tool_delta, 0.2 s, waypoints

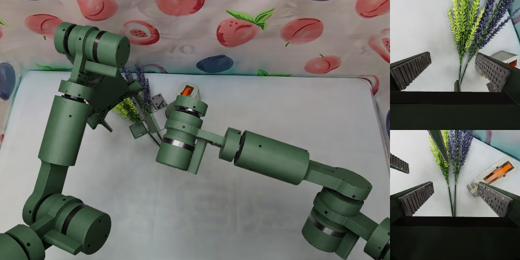R -99 847 463, -27 88 40, 86 4 50, 85. L -182 851 477, 11 99 10, 76 -15 64, 85. Camera 921, 0 89 46, 100 0 0

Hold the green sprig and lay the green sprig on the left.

R500500500 L493509503500500501500
